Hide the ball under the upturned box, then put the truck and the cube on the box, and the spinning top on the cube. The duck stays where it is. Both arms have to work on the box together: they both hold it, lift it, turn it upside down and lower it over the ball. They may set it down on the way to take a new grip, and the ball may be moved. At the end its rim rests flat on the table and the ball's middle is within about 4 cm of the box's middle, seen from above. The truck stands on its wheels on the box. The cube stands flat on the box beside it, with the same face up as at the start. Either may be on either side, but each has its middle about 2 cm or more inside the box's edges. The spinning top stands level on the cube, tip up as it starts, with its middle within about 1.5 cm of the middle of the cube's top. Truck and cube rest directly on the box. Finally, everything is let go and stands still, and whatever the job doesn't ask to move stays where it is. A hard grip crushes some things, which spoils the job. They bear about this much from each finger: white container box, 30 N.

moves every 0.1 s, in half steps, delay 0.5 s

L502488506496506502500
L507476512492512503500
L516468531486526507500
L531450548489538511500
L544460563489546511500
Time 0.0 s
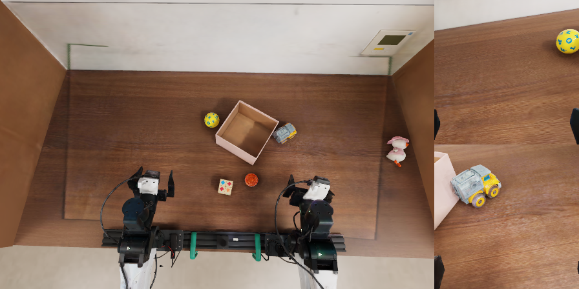C571 R577691282517546587597505478100 L446684290510535593598512485099

L553472571489548511500
L542474559495538510500
L544474561497536510500
L549476571499536508500
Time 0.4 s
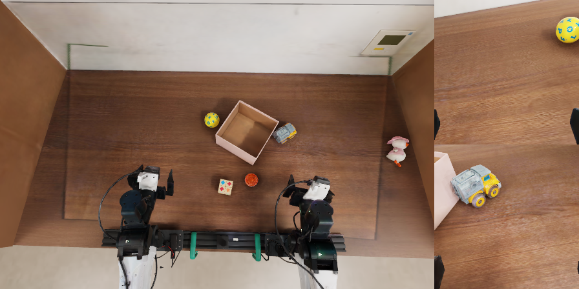C571 R577691282517546587597505478100 L446686292514544589597511480099

L554474581499536508500
L554484581497534508500
L556484580499534508500
L556482586500534506500
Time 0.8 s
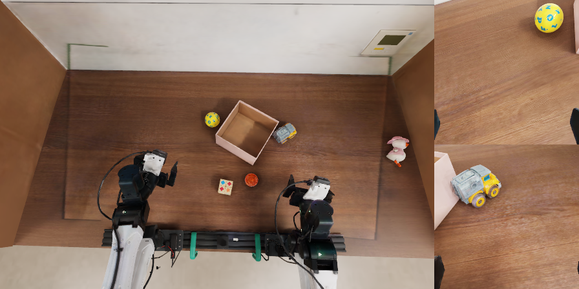C571 R577691282517546587597505478100 L451687302527556578591510461099

L542478563504526504500
L544482561502526504500
L551486569500528504500
L560494582496532504500
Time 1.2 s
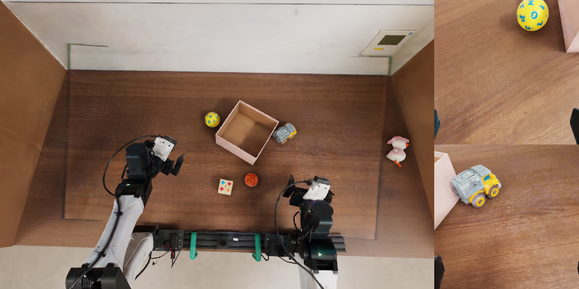C571 R577691282517546587597505478100 L458690313537565567584508446099

L546492559500526504500
L548492559500526504500
L554494564496530504500
L563500578494534504500
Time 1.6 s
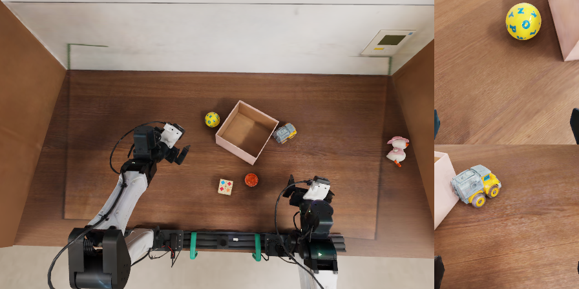C571 R577691282517546587597505478100 L463691323542569559576508436099

L548496557500526502500
L548498555500528500500
L550500553498530500500
L554504559498530500500
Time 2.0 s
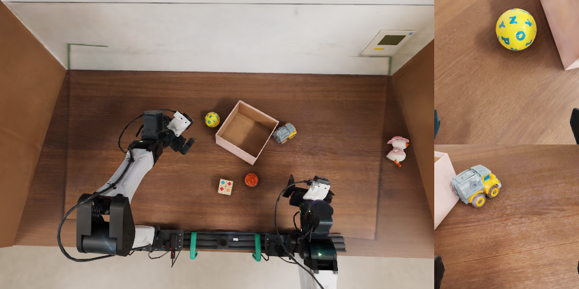C571 R577691282517546587597505478100 L469694332546575548568505427099

L547502543500526500500
L540502535502524500500
L536500532502522500500
L534504528502520498500
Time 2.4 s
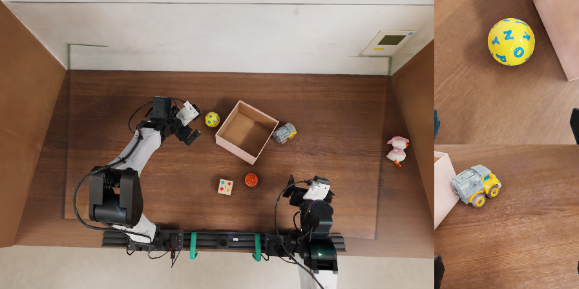C571 R577691282517546587597505478100 L475698340549579536559501419099

L534504524502518498500
L531502520502516498500
L529500520502516498500
L529500520502514496500
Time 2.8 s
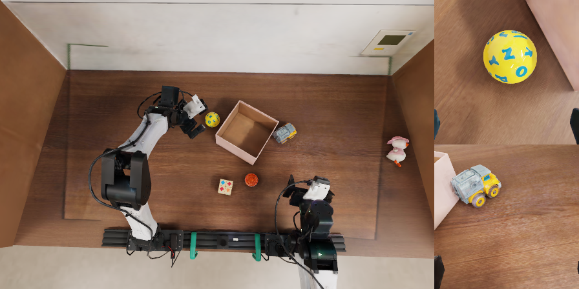C571 R577691282517546587597505478100 L480701345550582527551497414099

L530502522502514496500
L527500518502512496500
L523496514504510496500
L521492513506508496500
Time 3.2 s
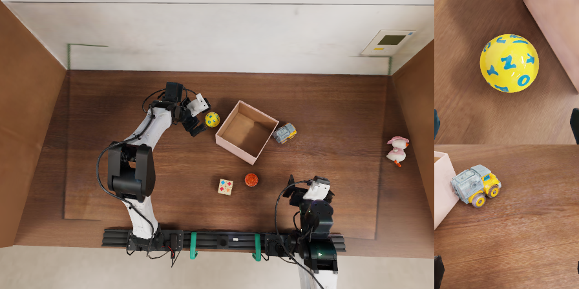C571 R577691282517546587597505478100 L482703347550584522545496411099

L521490511506508496500
L521490511506508494500
L519490511506506494500
L515492509504506496500
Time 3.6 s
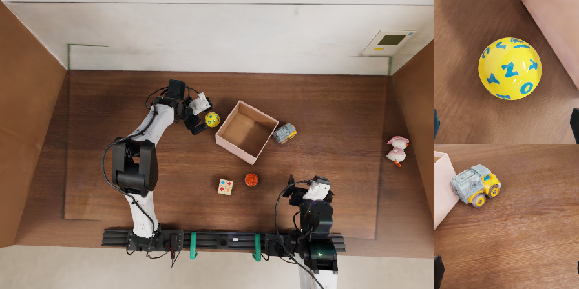C571 R577691282517546587597505478100 L484705349551584518542494410099

L511496507
L506498506
hold
hold
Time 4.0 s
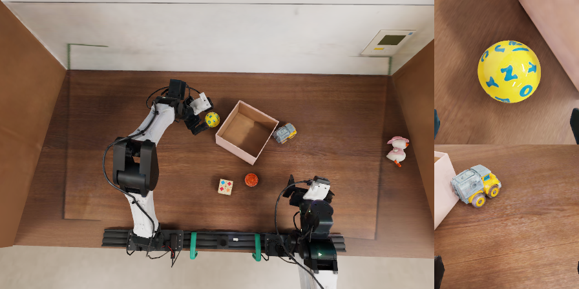C571 R577691282517546587597505478100 L485705349551584518541495409099

hold
hold
L516522505
L537546512
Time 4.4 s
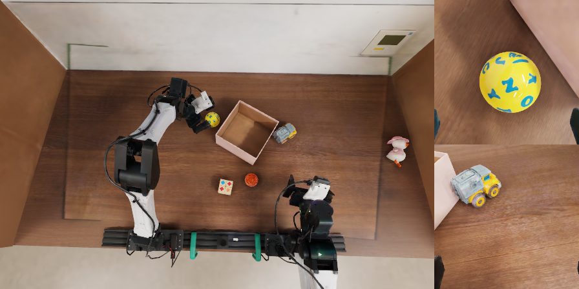C571 R577691282517546587597505478100 L486704350553583518539496408099

L551564513
L543570511496496500500
L531564514496492502500
L513542515498492502500
L503526514498492504500
L499508512500492502500
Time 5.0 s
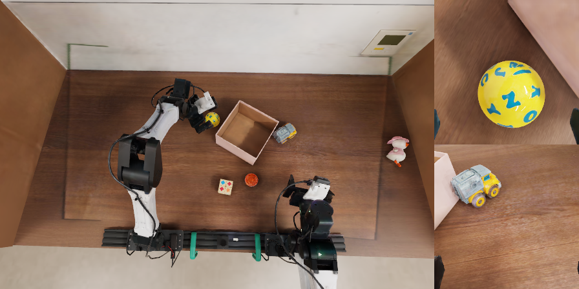C571 R577691282517546587597505478100 L490708352554582518537497407099

L497502510502494502500
L497500508502494502500
L496502506500494504500
L494502504500494504500
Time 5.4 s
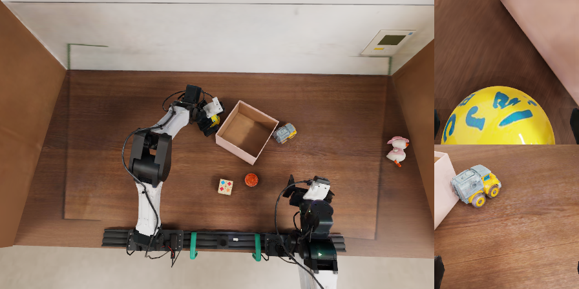C571 R577691282517546587597505478100 L497718352554582516536494407099

L494502504500494504500
L496504504500496502460
L498504504500498502460
L500504502500498500460
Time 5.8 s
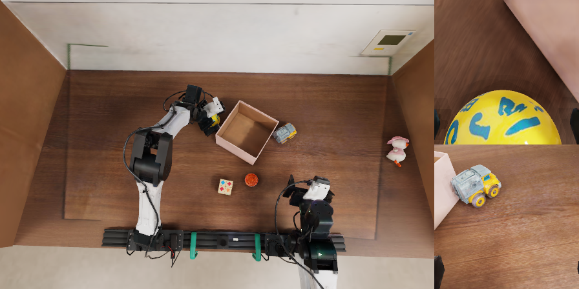C571 R577691282517546587597505478100 L497719353555582517537494407099

L500504502500500500460
L500504500500500500460
L500504500500500500460
L485488493500496500460
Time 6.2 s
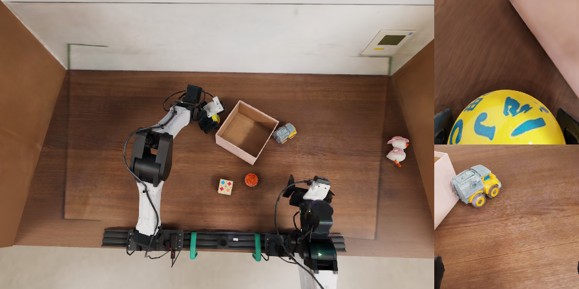C571 R577691282517546587597505478100 L497719354553583518539495408069

L473472486500492500490
L452462467500486500490
L435452452500482500490
L427448453500482502490
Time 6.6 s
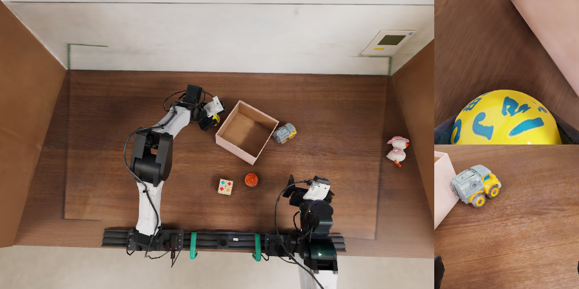C571 R577691282517546587597505478100 L497719354553583518539495408054

L427456451502478500490
L438462446504478500490
L448470441502480500490
L461474457502484500490
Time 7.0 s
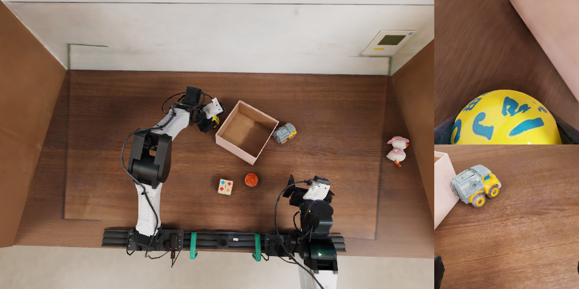C571 R577691282517546587597505478100 L495718351553583519541494409054

L470488468502484500490
L476498474502484500490
L480504471500484500490
L484502475500486500490
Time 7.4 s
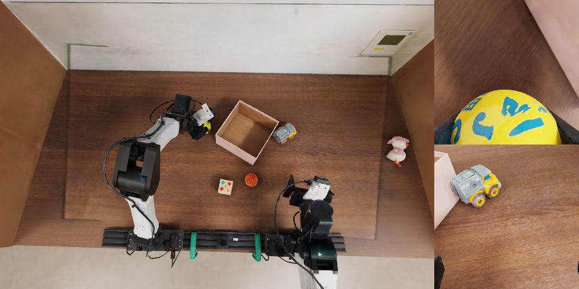C571 R577691282517546587597505478100 L486715342550583523549495413054

L489494479502490500490
L489492485504492500490
L489492489504494500490
L491496491
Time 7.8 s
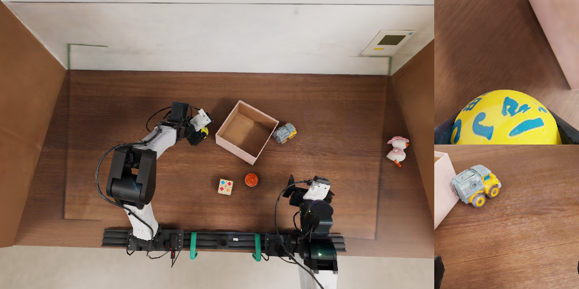C571 R577691282517546587597505478100 L484716338548583527555495417054

L491498491
L491498489
L491498485
L491498485
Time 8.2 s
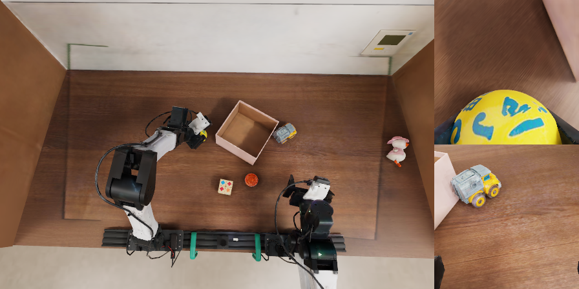C571 R577691282517546587597505478100 L482719336547584529559495419054

L491498485
L493496484
L491496487
L493494488
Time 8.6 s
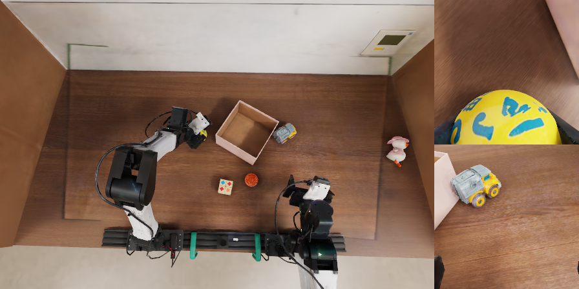C571 R577691282517546587597505478100 L482719337547583531560496420054

L494492494
L496494496
L498494500
L500496500
L500496502
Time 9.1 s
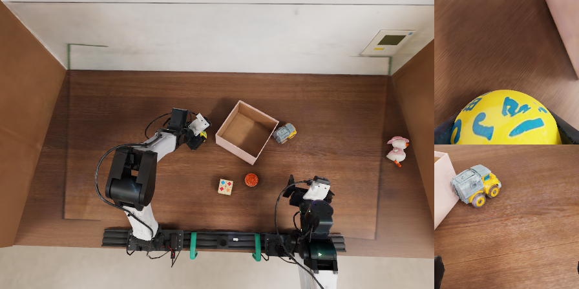C571 R577691282517546587597505478100 L482719335547583530560496420054

hold
hold
R500494506498504506460 L502498502500500498527
R499486510495508514460 L502498502500500498527
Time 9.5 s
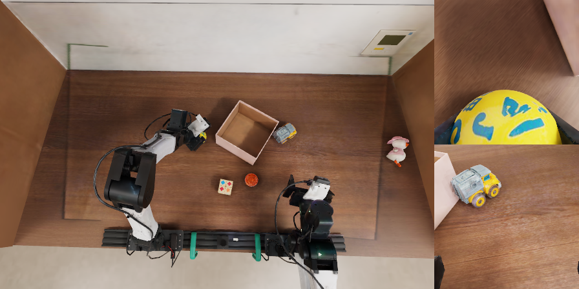C571 R577691282517546587597505478100 L482719334546583531560496420054

R497480516492516527460 L492476495500502500521
R497464522494522536460 L483452487
R498456526499526538460 L477428488
R498462526499526538470 L469416490508502497500
R498466524500524534486 L471428490506502498500
